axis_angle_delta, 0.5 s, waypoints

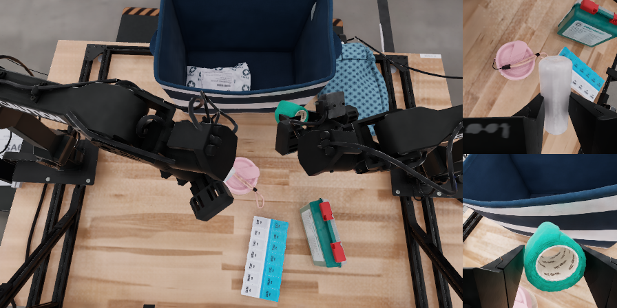R 52 -95 234, 66 49 -57, 39 -87 -30, 50. L -94 60 256, -4 -45 -89, -84 -46 27, 19. Camera -226 27 797, 32 1 -95, 4 -100 0

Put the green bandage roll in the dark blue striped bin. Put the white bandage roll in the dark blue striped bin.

right position: 1.6 -2.7 10.1; rotation: 0.68 -0.72 0.11 8.5; gripper: 1.0
left position: 8.2 0.3 9.7; rotation: -0.83 -0.32 0.45 3.6; gripper: 0.0
